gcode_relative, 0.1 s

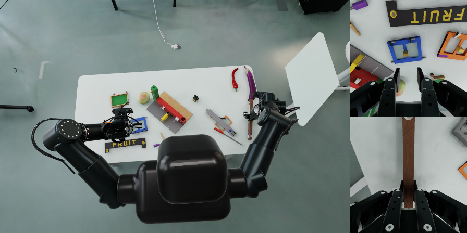R 350 -459 35, 0 -1 -100, 19 98 -1, 17. L 325 239 153, 33 0 -95, 0 100 1, 32. Camera 9 17 1214, 31 -1 -95, -7 -100 -1

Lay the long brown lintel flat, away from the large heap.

T1 G91 G1 X-0.1 Y-0.4 Z-2.7 A0.0 B0.0 C0.0 S0.0
T2 G91 G1 X0.0 Y0.0 Z0.0 A0.0 B0.0 C0.0 S32.3
